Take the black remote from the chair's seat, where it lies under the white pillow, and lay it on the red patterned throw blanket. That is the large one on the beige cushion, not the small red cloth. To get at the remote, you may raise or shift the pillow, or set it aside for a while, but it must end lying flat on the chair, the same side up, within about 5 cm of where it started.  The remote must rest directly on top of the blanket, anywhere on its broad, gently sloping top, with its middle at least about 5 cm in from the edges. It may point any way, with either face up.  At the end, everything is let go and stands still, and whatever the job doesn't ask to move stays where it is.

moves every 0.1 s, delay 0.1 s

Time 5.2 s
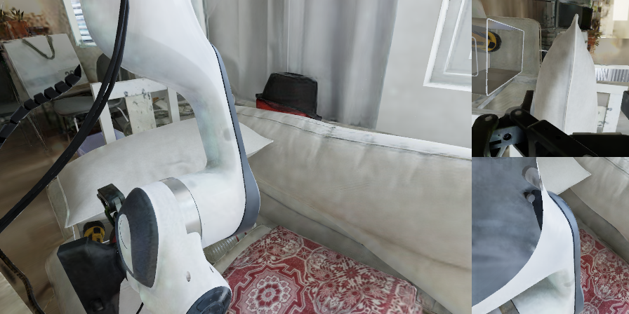C528 R428592364435512575491401509089e456466333

R487509524504504504500
R485506523502502503500
R485504520
R485503518
R487503512
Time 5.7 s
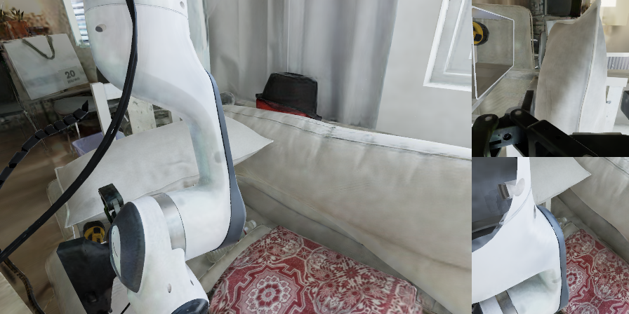C528 R424594373439506579496400504089e457472334

R487505510
R487506509498498499500
R486507509498498499500
R485507508497497499500
R485508508497497499500
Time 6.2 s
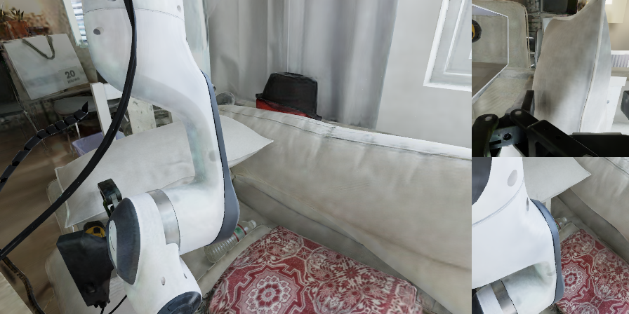C528 R422594377440504580497400502089e456472335

R485508508497498499500
R486508507497498499500
R488507505497498499460
R490507502497498499460
R491507500497498499460
